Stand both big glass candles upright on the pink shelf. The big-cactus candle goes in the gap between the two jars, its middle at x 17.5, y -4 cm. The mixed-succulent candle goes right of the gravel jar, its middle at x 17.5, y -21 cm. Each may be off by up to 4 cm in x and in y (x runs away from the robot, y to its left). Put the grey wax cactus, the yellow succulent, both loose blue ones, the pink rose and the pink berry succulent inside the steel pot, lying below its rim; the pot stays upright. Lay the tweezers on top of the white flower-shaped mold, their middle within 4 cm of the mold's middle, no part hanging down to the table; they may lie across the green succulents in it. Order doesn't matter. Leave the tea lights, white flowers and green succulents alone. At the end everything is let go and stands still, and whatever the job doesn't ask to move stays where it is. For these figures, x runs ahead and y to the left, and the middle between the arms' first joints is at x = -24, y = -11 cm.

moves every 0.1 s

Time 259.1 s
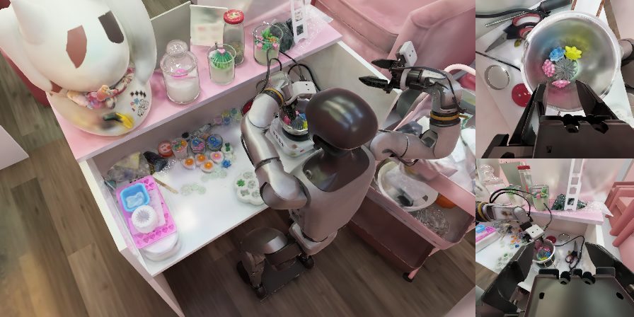C557 R589669436422531554558505581082e632684384 L545717438534593516520509403042e511670389

L489467490499491492500
L478476486499486489500
L482487488499489491500
L485495485500489492500
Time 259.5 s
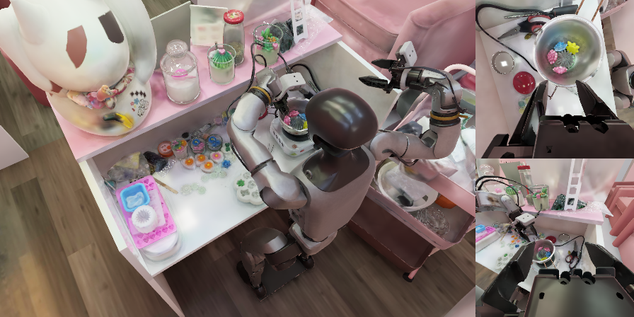C557 R589669436422531554558505581082e632684384 L537709435539590521535507407042e502666384

L480498483501487491500
L469503482501481490500
L474509482501482491500e467522475
L475516485502482493500e472528476
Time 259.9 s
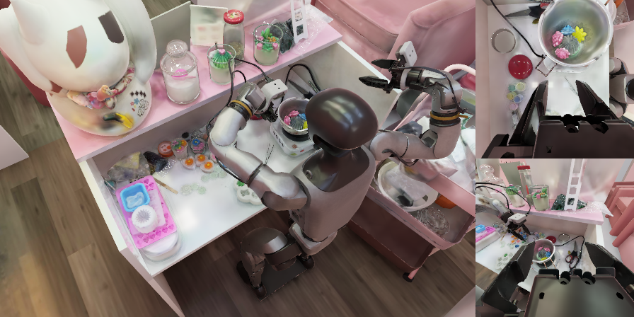C557 R589669436422531554558505581082e632684384 L527712430541586530554503416042e492670377

L475517488504482494500
L477517491504481495500
L478518491504481495500
L479518491504481495500
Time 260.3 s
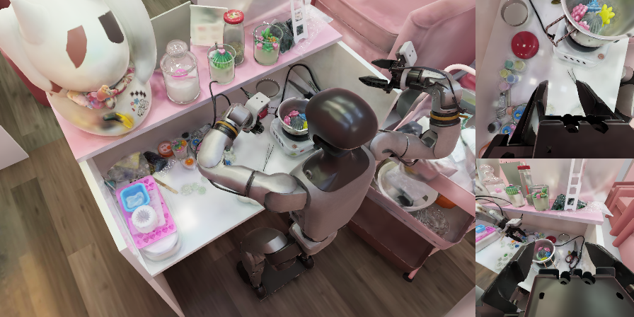C557 R589669436422531554558505581082e632684384 L515722425536583543576501435042e484681366

L479517491504480496500
L481516491504480497500
L482515490504480497500
L482514489503480497500
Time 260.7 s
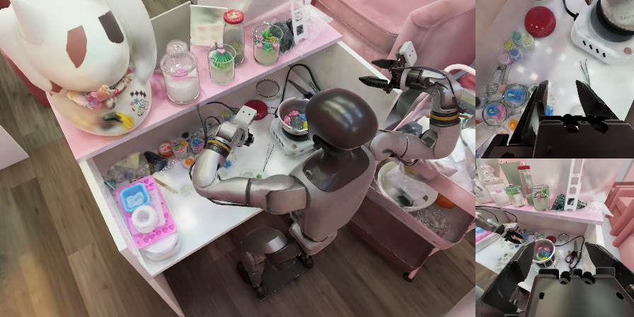C557 R589669436422531554558505581082e632684384 L508730421526581552589501454042e481688358

L483513489503480498500
L485511490503480498500e501521479
L485510489503479498500e502521479
L485508489503479499500
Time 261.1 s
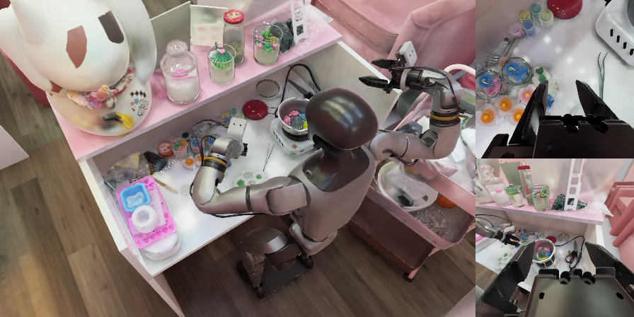C557 R589669436422531554558505581082e632684384 L500737416511581558598500481042e481696350

L486506489503480499500
L492502493502487499500
L494501493502488499500
L494502492501488499500
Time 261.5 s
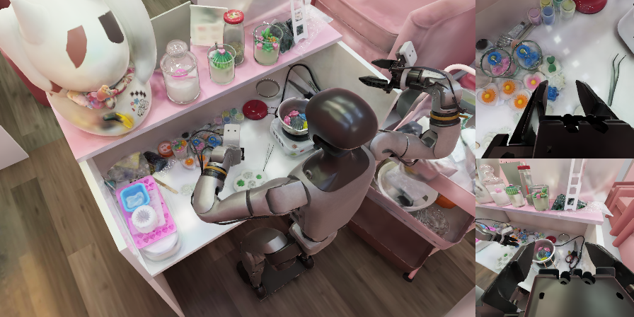C557 R589669436422531554558505581082e632684384 L496739413500580560600501498042e482699345

L494505490501488499500
L497501494501492499500
L498500495501494499500
L499500495500494499500
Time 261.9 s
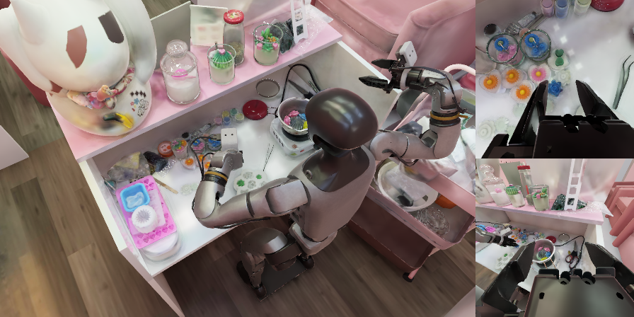C557 R589669436422531554558505581082e632684384 L493741410492580560599501512042e483700342

L499502493500494499500e504510494
L500501494500494499500e505510494
L500500495501494499500
L498499495501494500500
